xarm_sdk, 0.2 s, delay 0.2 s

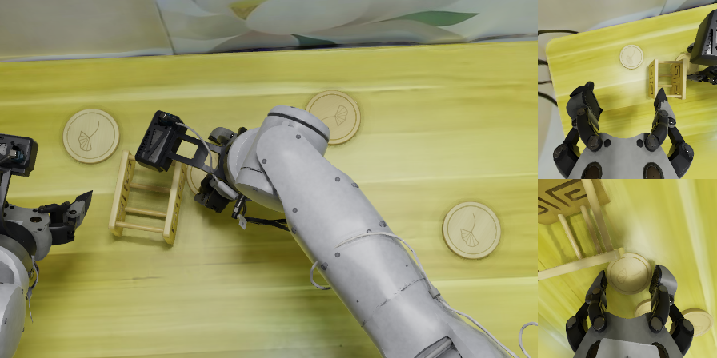R 501 57 12, 17 37 -91, 91 -42 0, 77. L 457 251 129, 66 -11 -74, -17 -99 0, 94. Camera 223 -6 1163, 23 -1 -97, -4 -100 0
right.set_servo_cartesian([501.1, 56.8, 11.8, 180.0, -24.2, 65.1])
right.set_gripper_position(542)
left.set_servo_cartesian([456.6, 251.1, 128.8, -179.9, -42.0, -9.8])
left.set_gripper_position(660)

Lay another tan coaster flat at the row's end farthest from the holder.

right.set_servo_cartesian([505.3, 30.4, 38.0, 179.7, -23.9, 62.9])
right.set_gripper_position(406)
left.set_servo_cartesian([456.5, 251.2, 128.8, -179.9, -42.0, -9.8])
left.set_gripper_position(669)
